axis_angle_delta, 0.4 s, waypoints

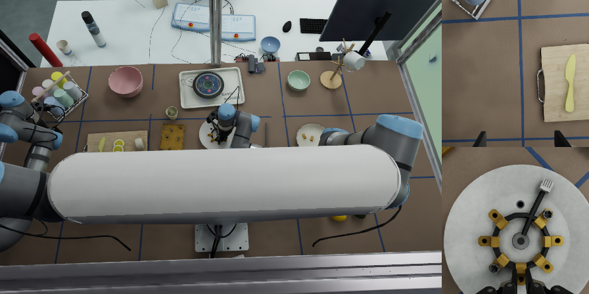R 443 -37 54, 0 0 -100, 73 -69 0, 14. L 390 809 215, -13 2 -99, -4 -100 -2, 88. Camera -165 23 1438, 37 -2 -93, -4 -100 1

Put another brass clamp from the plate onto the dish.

right position: 0.0 0.0 0.0; gripper: 2.9
left gripper: 8.8
